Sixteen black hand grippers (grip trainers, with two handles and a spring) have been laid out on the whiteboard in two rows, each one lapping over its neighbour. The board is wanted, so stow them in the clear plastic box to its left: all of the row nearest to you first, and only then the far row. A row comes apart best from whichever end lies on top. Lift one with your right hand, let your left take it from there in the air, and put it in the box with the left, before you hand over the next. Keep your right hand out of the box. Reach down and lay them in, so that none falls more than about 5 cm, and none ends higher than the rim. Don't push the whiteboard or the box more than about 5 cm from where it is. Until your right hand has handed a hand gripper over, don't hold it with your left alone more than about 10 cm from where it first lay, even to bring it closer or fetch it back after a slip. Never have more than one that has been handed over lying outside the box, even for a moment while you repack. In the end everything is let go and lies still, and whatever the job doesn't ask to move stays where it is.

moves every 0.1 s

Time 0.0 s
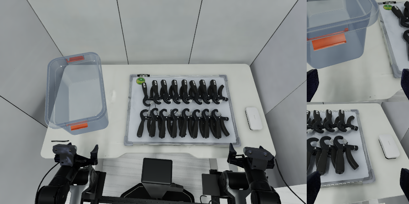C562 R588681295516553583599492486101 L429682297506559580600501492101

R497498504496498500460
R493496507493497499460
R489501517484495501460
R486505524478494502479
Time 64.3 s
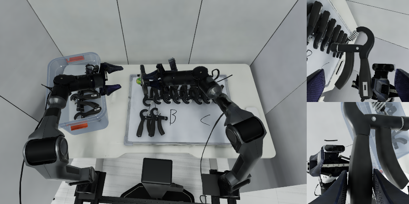C562 R490663362406529516523593471030 L465662365583536543519410539084

R495471508505498515490 L516480495511503491500
R497479502504498509490 L510482496508502494500
R498485499503498506490 L507483496506502497500
R498487498503498505490 L507484495506502497500
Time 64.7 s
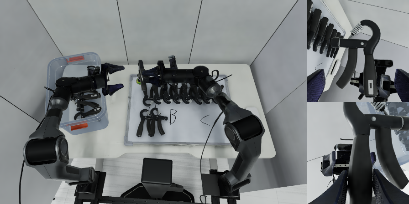C562 R489660364404522517517595473030 L466661366584531544516408536084

R499487498502498504490 L506484495505502497500
R499488498501498504490 L506484495505502497500
R499490498501499503490 L505486496505502498500
R499493499 L504491497503502499500
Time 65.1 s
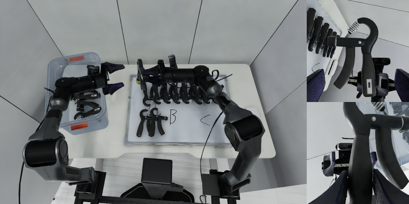C562 R489658364403519516514596474030 L467658365585528545514406532084

R500496500 L503495498
R500497500 L502497498
R500498500 L501497499
L501498500
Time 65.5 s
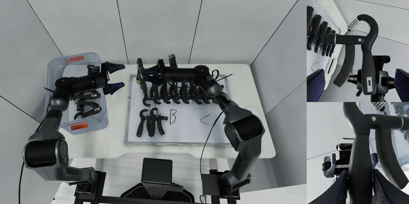C562 R489657364403518516514596475030 L468658364585528544514406531084

hold
hold
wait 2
L507503503
L514505507498500499500
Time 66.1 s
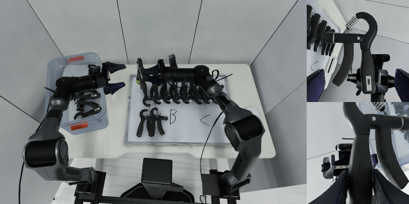C562 R489657364403518516514596475030 L468657364586527543515406531084

L528510514496499499500
L537516523494498499500
L540520526494497500500
L538521526495497500500
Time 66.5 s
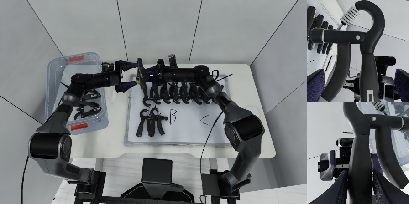C562 R489657364403518516514596475030 L482660368587528540515407534084

L526517521497497500500
L516513516498497500500
L506509512498497501460
L501507509499497501460
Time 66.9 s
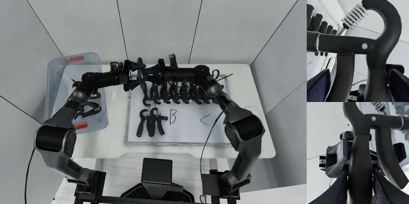C562 R489656364403518517513596475030 L489663371587529540514408536065

L499506507499497501460
L498505506500498501460
L498505506500498501460
L498506506500498501460
